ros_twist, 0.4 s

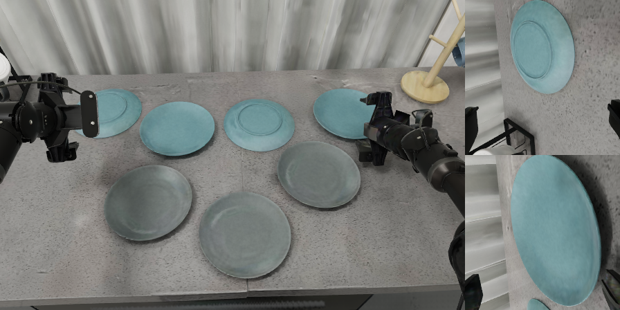R 564 -333 70, 83 7 -55, -55 -3 -83, 98. L 521 308 150, 73 4 -68, -68 -4 -73, 98. Camera 13 -5 657, 62 -2 -78, -3 -100 0

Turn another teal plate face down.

right_twist: {linear: {x: 0.029, y: 0.002, z: -0.024}, angular: {x: 0.00, y: 0.00, z: 0.00}}
right_gripper: {position: 0.098}
left_twist: {linear: {x: 0.000, y: 0.000, z: 0.001}, angular: {x: 0.00, y: 0.00, z: 0.00}}
left_gripper: {position: 0.098}
